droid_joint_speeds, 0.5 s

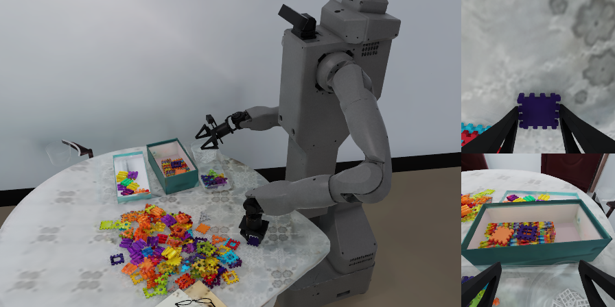R joints 30 -3 -2 125 -4 -27 -1, 449 -246 141, 93 -2 -37, -2 -100 0, 89. L joints 46 67 -85 -105 -21 1 61, 406 306 12, -7 -8 -99, -76 65 0, 47. Camera 942 1492 1309, -29 -77 -56, -94 35 0

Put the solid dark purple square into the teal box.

[0.00, 0.00, 0.00, 0.00, 0.00, 0.00, 0.00, 0.01, 0.04, 0.06, 0.03, -0.10, 0.03, 0.02, 0.07, 0.60]
